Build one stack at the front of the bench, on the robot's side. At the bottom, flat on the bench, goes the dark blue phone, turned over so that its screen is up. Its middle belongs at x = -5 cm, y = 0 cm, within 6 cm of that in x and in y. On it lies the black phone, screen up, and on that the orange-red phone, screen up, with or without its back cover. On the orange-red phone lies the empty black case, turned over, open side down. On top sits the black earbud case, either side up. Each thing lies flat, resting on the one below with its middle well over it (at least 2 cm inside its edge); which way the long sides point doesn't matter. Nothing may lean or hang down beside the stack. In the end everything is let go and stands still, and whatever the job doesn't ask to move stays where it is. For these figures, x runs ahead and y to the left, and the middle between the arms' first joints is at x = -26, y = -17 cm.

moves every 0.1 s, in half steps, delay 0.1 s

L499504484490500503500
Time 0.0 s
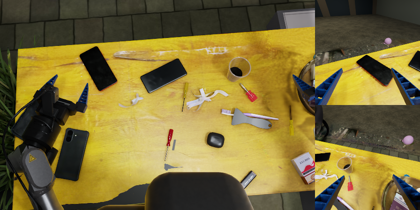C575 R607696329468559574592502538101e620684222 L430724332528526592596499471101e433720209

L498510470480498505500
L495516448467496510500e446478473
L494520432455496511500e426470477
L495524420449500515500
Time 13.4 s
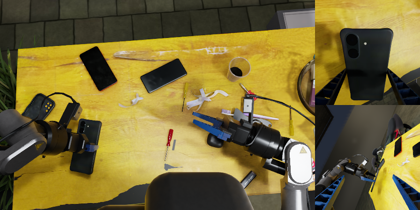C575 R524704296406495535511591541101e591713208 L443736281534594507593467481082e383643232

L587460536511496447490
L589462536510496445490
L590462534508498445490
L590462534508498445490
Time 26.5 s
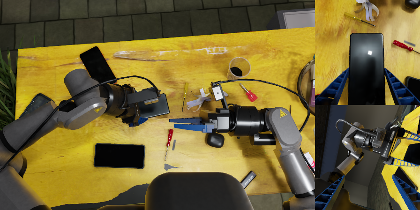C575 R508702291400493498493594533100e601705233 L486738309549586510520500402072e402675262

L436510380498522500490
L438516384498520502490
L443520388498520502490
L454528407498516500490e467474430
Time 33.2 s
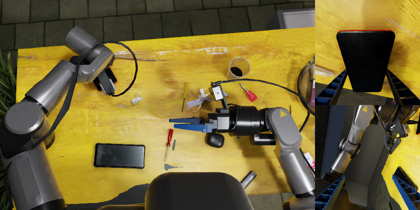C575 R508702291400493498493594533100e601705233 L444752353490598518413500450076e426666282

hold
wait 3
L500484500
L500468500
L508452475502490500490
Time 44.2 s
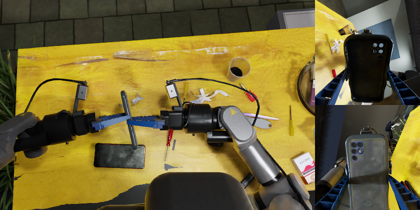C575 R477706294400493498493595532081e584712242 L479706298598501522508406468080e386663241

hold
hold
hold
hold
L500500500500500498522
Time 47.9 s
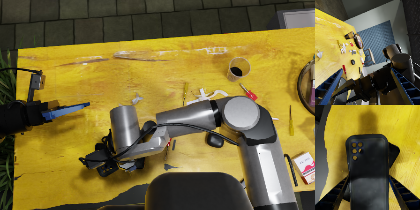C575 R468743273482598490454500589081e544663285 L448701304598500522507406468100e385662239

R498504500500500500520 Le500512494
R498502500500500500517e496484502
Re498484502
R502498506
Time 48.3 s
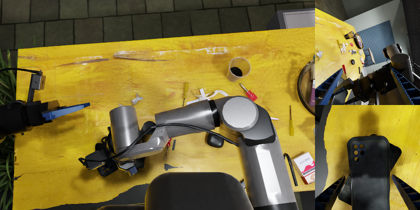C575 R468744272482598490454501589100e543662285 L448701304598500522507405468100e385663239

R500498504
hold
hold
hold
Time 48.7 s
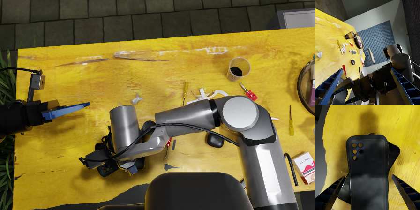C575 R468744273482598490454500589100e543661285 L448700304598500522507406468100e385663239

hold
hold
R504478502
R506456504
R540446525
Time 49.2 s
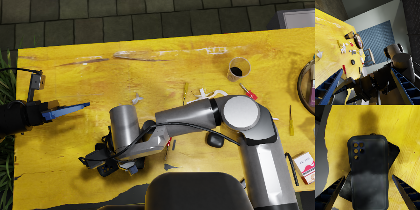C575 R469741273482598490454501589100e545660285 L448701304598500522507406468100e385663239

R575450543
R602460559 L522508495508508505500
R608466559e610464501 L544516491515514511500
R614470561e610464491 L577520487525522516500
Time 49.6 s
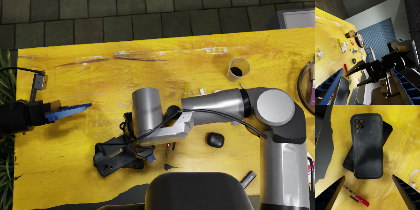C575 R484732282482598490453500588100e560654287 L451702304598503519509407464100e385664240

R614472563 L599528481532528524500
R616476563 L613530477536532526500
R614478561 L617532476540536527500e521518539
R614480563 L621532476540536527500e527522548
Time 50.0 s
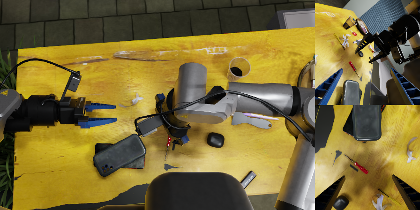C575 R511726296482598490453500588100e583648282 L474711299597522498516423439100e389665247

R616482563 L623528480540534525500
R616482563 L621532476538536528500
R616482563e552478465 L621534476540538529500
R614482561e542476469 L621532476540538529500
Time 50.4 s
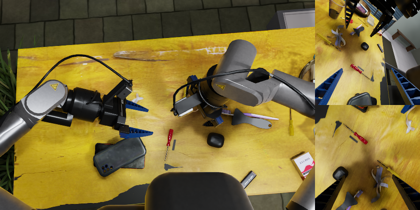C575 R531722307482598490452500588100e595646277 L496719295590542486513443419100e396667258

R612482561 L621532474540538527500
R598484552 L619536474540538527500e600492586
R583488545 L619538474540536529500e620488582
R560490532 L619536476540536527500
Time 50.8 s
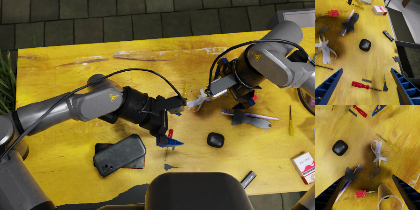C575 R553719319482598490453500588100e601643272 L520727291573565480500470404100e414665276

R546492523 L615536476538538528500
R523496511e498480498 L599536481534532526500
R508498503e496474498 L585534482530526524500
R506498502 L555532490521518517500
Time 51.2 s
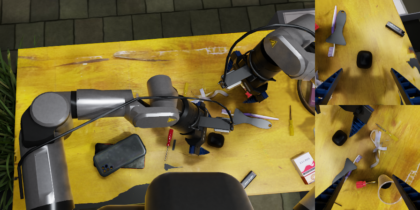C575 R560718323481598490454500589100e602641272 L543735287555582484481493402100e442661287

L536530494513512509500e558510498
L512520501506506506500e524514498
L504506496
hold
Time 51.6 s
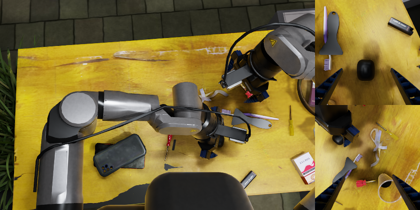C575 R560717323482598490454500589100e601640272 L550740285548587487474500404100e454661287

hold
hold
L498522502500498500475
L498544504500498500475
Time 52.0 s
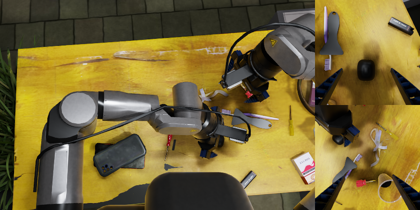C575 R560717323482598490454500589100e601640271 L550741286549586487474501403089e455662287

L498550500498500502486
L500542500
L500530500
L498522500
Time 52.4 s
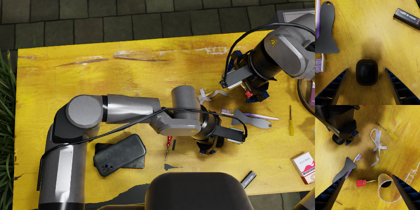C575 R560717323482598490454500589100e601640271 L550749286548587487474500403076e456666286

L500512500500500500460
L500506498500500500460
L500502500502500500460
L498502500500500500460
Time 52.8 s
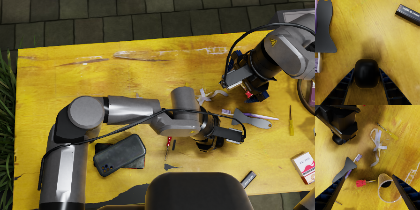C575 R560717323482598490454500589100e601640271 L550751286548587487474500403049e456668286

L498502500500500500460
L498502500500500500460
L498498500
L498494500
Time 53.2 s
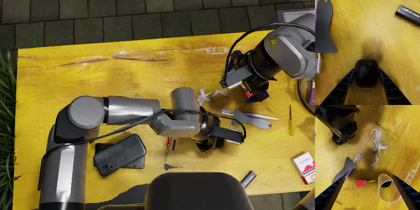C575 R560717323482598490454500589100e601640271 L550751286549586487474500403049e456667286

L498482500
L500468500
L504454502
L504448502
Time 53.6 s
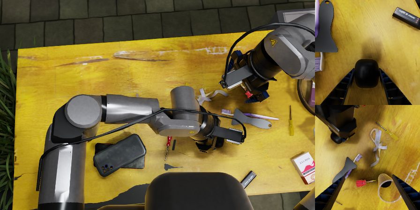C575 R560717323482598490454500589100e601640271 L549747286548587487474499403049e455665287

L504466504
L504486502
L502496500
L502496500
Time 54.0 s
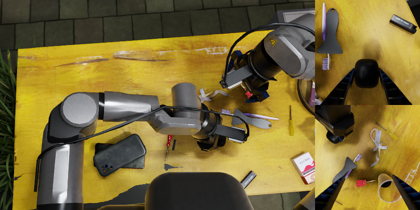C575 R560717323482598490454500589100e601640271 L549742286548587487474500403049e454662287

L502496502
L502496502
L502496502
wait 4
L486488497
L470476494500502500490
L437476490500506500490
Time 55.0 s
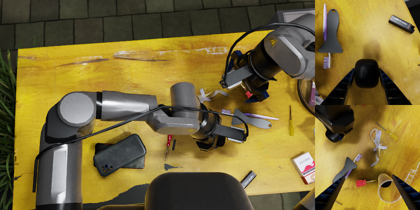C575 R560717323482598490454500589100e601640271 L546739285548586487474500404049e449660287

L411480486500510500490
L391486481500512502490
L382488478500512500490
L378490476498512500490e383504464
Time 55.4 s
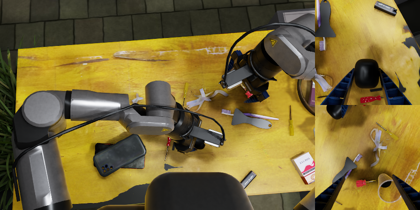C575 R560717323482598490454500589100e601640271 L528735283547587484466501406049e434657285

L376490476498510500490e387508453
L380490478498510500490
L378492478498512500490
L378494478498510500490
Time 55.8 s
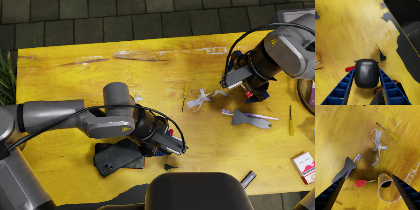C575 R560717323482598490454500589100e601640271 L503733278545587479457501410049e412656276

L376496476498510500490
L386502477498510500490
L393508481498508502490e441492428
L417518483498506502490e458502443
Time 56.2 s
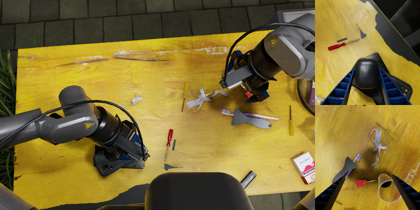C575 R560717323482598490454500589100e601640271 L475732274542587475447501415049e396651260

L439526486498504500490
L467528490
L488530495
L500524496
